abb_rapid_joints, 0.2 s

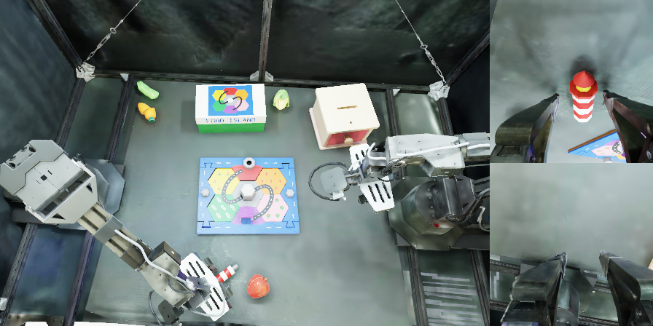R joints -2 -23 39 0 74 -16, 4 -248 152, -1 0 -100, 96 27 0, 34. L joints -36 23 13 22 50 90, -202 75 16, 19 -24 -95, 77 64 0, 47. Camera -271 19 890, 41 1 -91, 5 -100 1
T_ROB_R: MoveAbsJ [-1.5,-23.3,38.7,0.4,73.9,-16.2], vmax, fine, tool0;
T_ROB_R: g_MoveTo 34.4;
T_ROB_L: MoveAbsJ [-35.9,23.3,12.9,21.7,50.5,90.0], vmax, fine, tool0;
T_ROB_L: g_MoveTo 46.8;

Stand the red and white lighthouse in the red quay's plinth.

T_ROB_R: g_MoveTo 34.8;
T_ROB_L: g_MoveTo 4.4;
